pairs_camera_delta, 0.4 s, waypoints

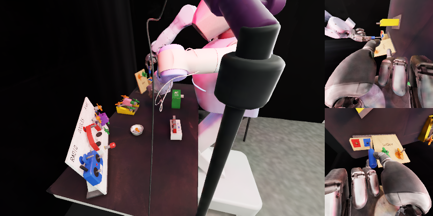R -115 -354 1285, -1 85 53, 37 50 -79, 18, tips -49 -75 197, -46 -102 198, -28 -75 101, -8 -76 93, 11 -84 84. L -51 -160 1065, 27 -26 93, -68 63 37, 33, tips -49 74 196, -47 116 195, -28 79 96, -7 80 91, 13 87 82. Camera 597, 0 -83 -55

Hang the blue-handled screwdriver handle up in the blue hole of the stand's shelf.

R: position x=-1 y=+0 z=+8 rotation rx=+1.2 ry=+0.9 rz=-0.1 grip=-8 thumb thumb_x=+0 thumb_y=+0 thumb_z=+0 middle middle_x=+0 middle_y=+0 middle_z=+0 | L: position x=+0 y=+1 z=+0 rotation rx=-0.5 ry=-0.5 rz=+2.9 grip=+2 thumb thumb_x=+0 thumb_y=+0 thumb_z=+0 index index_x=+0 index_y=+0 index_z=+0
